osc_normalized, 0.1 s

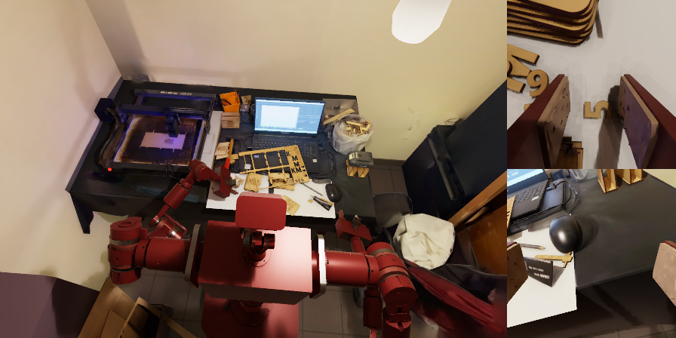R 328 -416 77, 92 -1 -39, -13 -95 -29, 74. L 449 127 16, 5 -58 -81, -100 -9 0, 28. Camera -192 6 1268, 53 3 -85, 8 -100 2

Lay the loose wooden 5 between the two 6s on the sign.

[0.000, 0.000, 0.000, 0.000, 0.000, 0.000, -1.00, 0.000, 0.000, 0.000, 0.000, 0.000, 0.000, 0.53]
